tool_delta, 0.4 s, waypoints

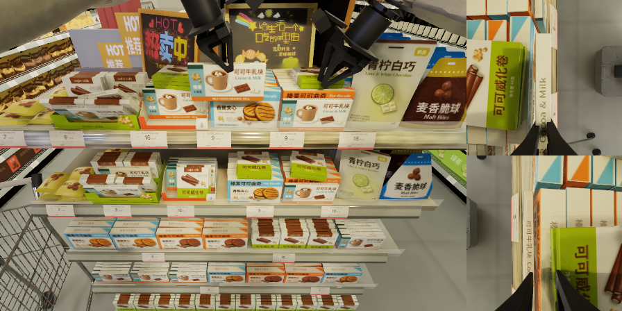R 204 164 513, -43 89 16, 0 -17 98, 20. L -11 130 490, 40 91 7, -1 8 -100, 6. Base. Head 0 36. Camera 281, 0 59 81, 100 0 0

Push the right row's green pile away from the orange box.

R498524504499499500501 L445501476497494497496 B500500500
